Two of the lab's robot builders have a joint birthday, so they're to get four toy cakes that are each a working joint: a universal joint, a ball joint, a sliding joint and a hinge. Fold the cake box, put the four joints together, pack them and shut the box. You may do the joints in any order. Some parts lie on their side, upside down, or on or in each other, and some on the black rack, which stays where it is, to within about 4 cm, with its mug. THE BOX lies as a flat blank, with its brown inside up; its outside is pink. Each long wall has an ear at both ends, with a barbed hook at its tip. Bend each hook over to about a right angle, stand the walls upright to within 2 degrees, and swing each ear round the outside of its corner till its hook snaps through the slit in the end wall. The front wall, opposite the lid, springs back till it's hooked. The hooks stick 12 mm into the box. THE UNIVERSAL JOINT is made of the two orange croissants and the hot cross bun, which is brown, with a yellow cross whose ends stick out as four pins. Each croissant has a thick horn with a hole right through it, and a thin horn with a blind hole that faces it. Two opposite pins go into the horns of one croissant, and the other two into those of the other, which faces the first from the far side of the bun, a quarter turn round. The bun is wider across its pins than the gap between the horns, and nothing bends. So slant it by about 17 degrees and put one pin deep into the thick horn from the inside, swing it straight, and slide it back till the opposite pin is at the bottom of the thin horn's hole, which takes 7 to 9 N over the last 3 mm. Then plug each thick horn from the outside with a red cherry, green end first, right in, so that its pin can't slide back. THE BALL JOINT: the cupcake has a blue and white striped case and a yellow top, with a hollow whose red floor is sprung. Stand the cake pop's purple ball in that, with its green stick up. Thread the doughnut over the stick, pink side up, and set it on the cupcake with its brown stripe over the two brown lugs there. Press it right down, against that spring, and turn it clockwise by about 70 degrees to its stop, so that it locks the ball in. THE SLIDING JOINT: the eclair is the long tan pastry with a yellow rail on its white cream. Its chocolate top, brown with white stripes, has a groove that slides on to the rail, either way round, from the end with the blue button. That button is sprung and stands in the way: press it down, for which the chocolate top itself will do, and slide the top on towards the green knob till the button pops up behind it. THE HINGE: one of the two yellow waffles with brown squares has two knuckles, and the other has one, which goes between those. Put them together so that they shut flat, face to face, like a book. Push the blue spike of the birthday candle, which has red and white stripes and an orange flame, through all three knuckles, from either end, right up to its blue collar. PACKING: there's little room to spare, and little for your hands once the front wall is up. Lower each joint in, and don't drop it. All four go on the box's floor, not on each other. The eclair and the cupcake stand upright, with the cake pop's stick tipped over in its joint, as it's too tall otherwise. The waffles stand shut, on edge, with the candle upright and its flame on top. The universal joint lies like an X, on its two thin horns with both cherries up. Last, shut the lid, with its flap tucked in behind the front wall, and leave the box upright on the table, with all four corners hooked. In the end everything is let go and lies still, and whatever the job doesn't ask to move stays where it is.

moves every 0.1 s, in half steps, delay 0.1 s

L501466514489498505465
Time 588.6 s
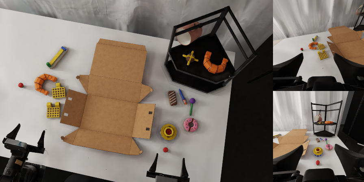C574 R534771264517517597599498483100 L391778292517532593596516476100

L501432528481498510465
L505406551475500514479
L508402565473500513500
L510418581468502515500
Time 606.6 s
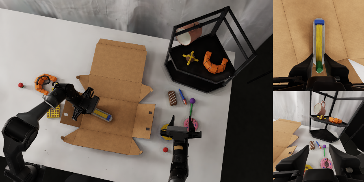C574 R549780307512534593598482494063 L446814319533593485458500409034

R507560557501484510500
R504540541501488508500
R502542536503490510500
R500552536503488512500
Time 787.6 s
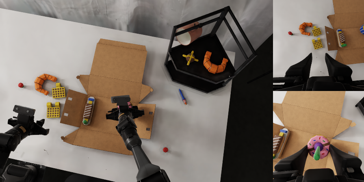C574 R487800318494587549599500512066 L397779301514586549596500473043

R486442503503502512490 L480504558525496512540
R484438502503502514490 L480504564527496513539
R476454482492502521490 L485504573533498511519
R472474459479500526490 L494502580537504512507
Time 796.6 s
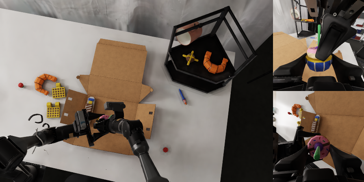C574 R467783298450584520586549512066 L468786298594525525528487405075

L500498500500500500495
L500498500500500500506
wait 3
R497506508496506504490 L500506504500498504500
R497514512491512505490 L499514510501496508500
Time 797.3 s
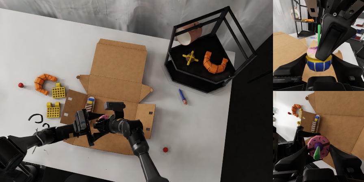C574 R467783298450584520586549512066 L468786298594525525529487405075

R497520514489516505490 L497520512501496510500
R495522514487516505490 L495524512499494510500
R495522512489514505490 L495522512499496510500
R497522512489514505490 L497522510499496510500
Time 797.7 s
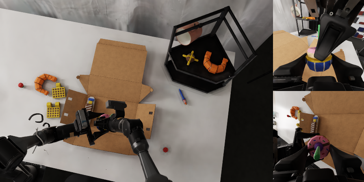C574 R467786299449584520586551503066 L467788300592530527531489406075

R497522512490514503490 L497522510499496508500
R497522510490512503490 L497524508499496508500
R497520508492510503490 L497520506499496506500
R497514506494506501490 L497514506
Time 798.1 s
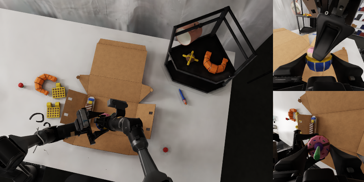C574 R467788300449584519585553495066 L467791301590534528533490406075

R498510504 L500510504
R500508504 L500508502
R500506504 L500508502
R500506502 L500506502
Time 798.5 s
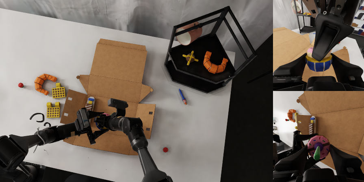C574 R466789301449584519584553494066 L467792301590534528533490406075

R498506502 L500506502
R498506504 L500506502
R500506504 L500506502
R500506502 L500506502
R498506502 L500506502
R498506502 L500506502
R498504502 L498504502
R498504502
R498504502
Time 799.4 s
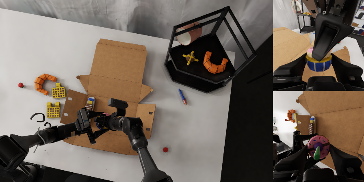C574 R467789301449584519584553493066 L467792301589534529534490406075

hold
hold
hold
hold
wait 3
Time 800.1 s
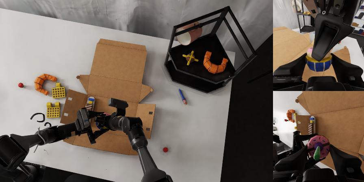C574 R466789301449584518584553492066 L467792301589535529534490406075

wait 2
R498508502496506502490 L500508500500500504500
R498516504492512503490 L498518504499500508500
R498516504492510503490 L498516504499498506500
R497516506492512503490 L497518506501498508500
R497516506492512503490 L499516506501498508500
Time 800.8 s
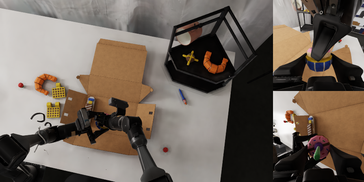C574 R466792301449584517583554486066 L466795302588537529535490407075

R499516506492514503490 L499518506501498508500
R499516506492514503490 L499518506501500508500
R499516506492514503490 L499518506501500508500
R497518506491514505490 L499518506501500510500
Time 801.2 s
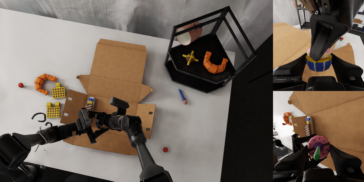C574 R465794302449584516581554478066 L466797302586541530536492407075

R499512506494510503490 L500514504501500508500
R500508504494510503490 L500508504
R502504504496510504490 L502504502
R502502502496510504490 L502502502
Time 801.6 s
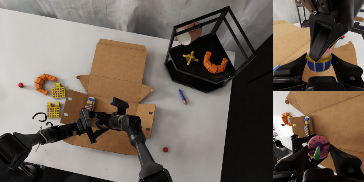C574 R465796302448584515581554478066 L466799302585543530536492407075

R502502504496510502490 L502502502
R502502504496510502490 L502502502
R502502502496510504490 L502502504
R502500502496510504490 L502502502
R502502504496510502490 L502502502
R502502504496510502490 L502502504
R502500502496510504490 L502502502
R502500502496510504490 L502502502
R502500504496510502490 L502502502
R502502504496510502490 L502502502
R502500502496510504490 L502502502
R502500504496510504490 L502502502504500502523
R502500502496510502490 L502500502504500502523
R502500502498508502490 L502498502502500500514
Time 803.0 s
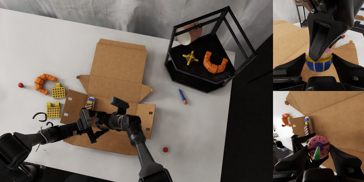C574 R465796302448584515580554473066 L465799303584544530536495407096

hold
L502496500
L502496500
hold
L479486492
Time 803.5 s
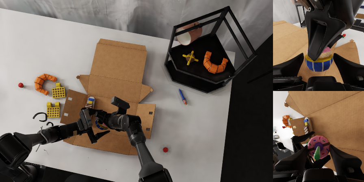C574 R465796303448584516579554472066 L465799303584544530536496407097

L455474484
L436464474
L429460469
L452474475494500497500
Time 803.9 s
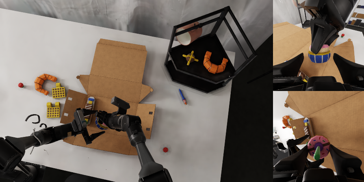C574 R465796303448584516579554472066 L457795301584544531536497407097

L476486482494502497500
R513498509509494491490 L477480512500490500500
R525496516518488482490 L466466537506478503500
R526496519520486480490 L464466543508474503500
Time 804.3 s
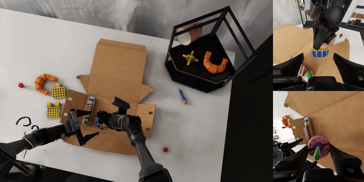C574 R466797303450585517581552474066 L453792301583544534539499408097

R530490525524484476490 L457460548508470503500
R529486529526482476490 L452454556508466503500
R525484529524484478490 L455456550508470503500
R527480531526482476490 L451454549508468503500
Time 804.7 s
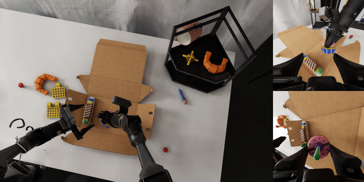C574 R472797306460589522589544486066 L446787310574546550553506415097

R529478533529482475490 L443452549508466501500
R525478531526484478490 L450456541506470501500
R525476533526482476490 L444454539504468500500
R527476535527480474490 L436452538504464500500
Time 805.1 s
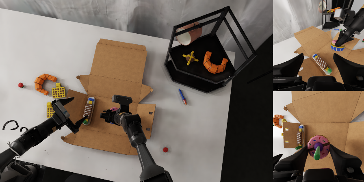C574 R477796310468590529594534497066 L438781316563546562566511425097

R523476532524482476490 L441458532504468500500
R525476533527480474490 L435460528502466500500
R527476535529480473490 L429458523500464500500
R521476530524482476490 L438464518500470500500
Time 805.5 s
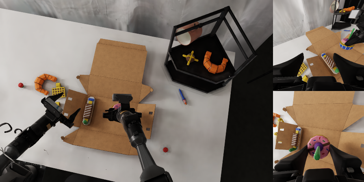C574 R482794314477590537597521509066 L428775321549547574578514439097

R524490522521480472490 L432468514498468500500
R527502517517478468490 L423468509494464499500
R521504512515480473490 L437472506496470500500
R514532505508486483490 L434478498492468499500
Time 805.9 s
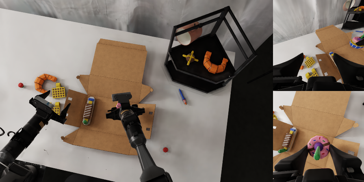C574 R487794317486589543598506520066 L416772323535550579587515453097

R506560499501492490490 L427482489488466501500
R500554500501494494490 L441484490490472499500
R498536500500496496490 L440494480484470498500
R496514504 L437500470478470500500
